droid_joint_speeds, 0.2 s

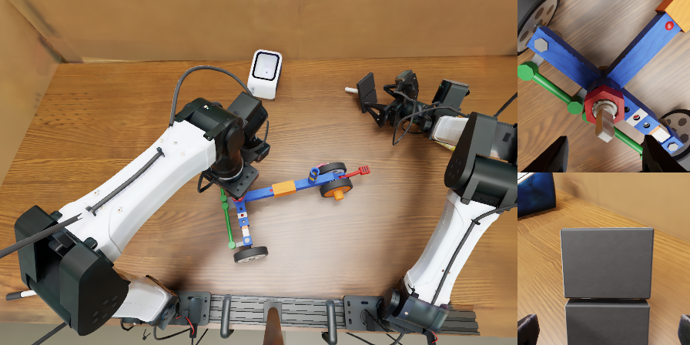R joints -19 141 87 14 -58 -33, 565 -293 57, 67 67 -33, 70 -71 -1, 88. L joints -32 96 80 -74 -1 3, 253 93 159, 0 1 -100, -59 -81 0, 44. Camera 42 6 748, 38 5 -92, 2 -100 -5

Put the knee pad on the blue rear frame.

[0.05, 0.12, 0.19, -0.08, -0.02, 0.01, 0.14, 0.00, 0.00, 0.00, 0.00, 0.00, 0.00, 0.56]
